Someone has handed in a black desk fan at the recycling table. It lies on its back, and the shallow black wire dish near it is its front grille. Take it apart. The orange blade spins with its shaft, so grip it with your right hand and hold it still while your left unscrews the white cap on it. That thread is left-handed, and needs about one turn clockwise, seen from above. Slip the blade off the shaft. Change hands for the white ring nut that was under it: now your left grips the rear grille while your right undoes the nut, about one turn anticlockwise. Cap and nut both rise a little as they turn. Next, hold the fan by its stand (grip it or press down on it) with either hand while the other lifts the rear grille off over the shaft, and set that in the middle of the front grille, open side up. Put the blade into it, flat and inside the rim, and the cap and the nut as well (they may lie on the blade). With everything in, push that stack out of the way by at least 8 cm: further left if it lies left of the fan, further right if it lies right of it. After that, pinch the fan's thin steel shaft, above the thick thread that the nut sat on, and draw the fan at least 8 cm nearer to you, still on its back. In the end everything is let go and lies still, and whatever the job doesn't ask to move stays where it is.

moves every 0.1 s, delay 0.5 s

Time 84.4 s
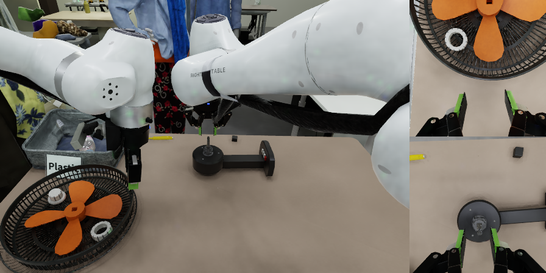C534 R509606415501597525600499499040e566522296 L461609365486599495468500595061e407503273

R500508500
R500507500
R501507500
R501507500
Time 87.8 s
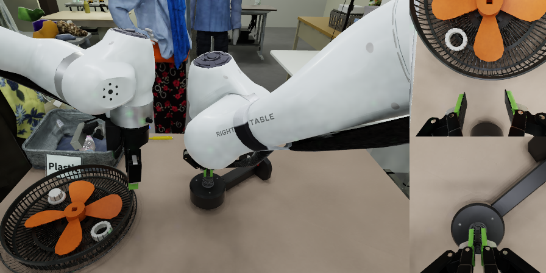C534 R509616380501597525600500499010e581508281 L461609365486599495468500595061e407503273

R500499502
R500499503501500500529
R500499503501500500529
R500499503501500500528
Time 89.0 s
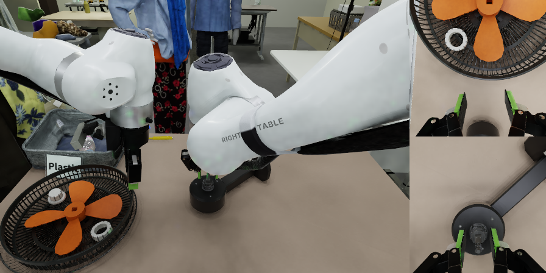C534 R509616378500597526600500499040e583507280 L461609365486599495468500595061e407503273

R513459487
R518461481
R522464479
R514481486
R504495495
R498505501
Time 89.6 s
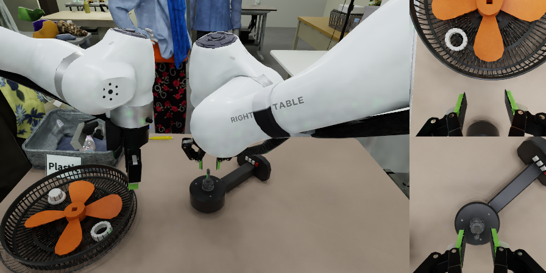C534 R510604376500597526600500500040e590505279 L461609365486599495468500595061e407503273

R498502501
R500498500
hold
hold
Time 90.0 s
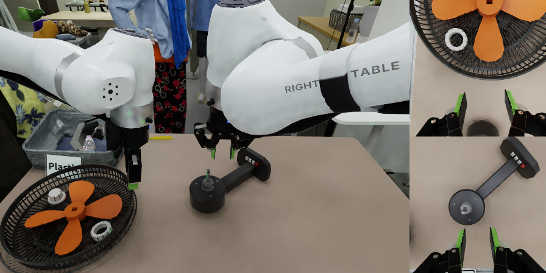C534 R517593370500597525600500500040e604502276 L461609365486599495468500595061e407503273

hold
hold
hold
hold
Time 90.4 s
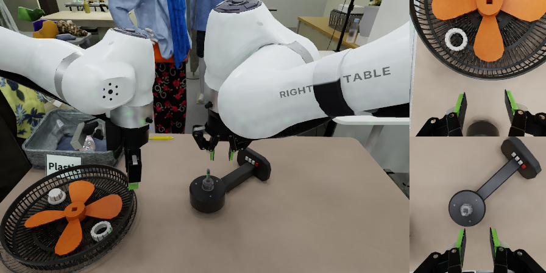C534 R516593370500597526600500500040e603502276 L461609365486599495468500595061e407503273

hold
hold
hold
hold
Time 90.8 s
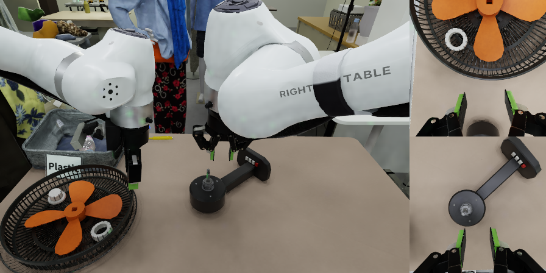C534 R516593370500597526600500499040e603502276 L461609365486599495468500595061e407503273

hold
hold
hold
hold
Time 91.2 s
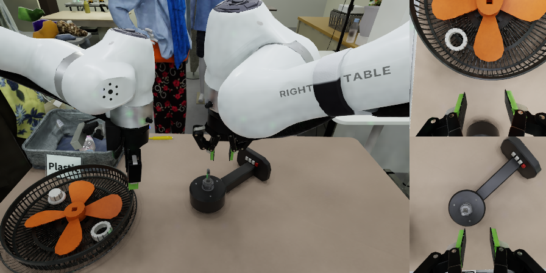C534 R516593370500597526600500499040e603502276 L461609365486599495468500595061e407503273

done
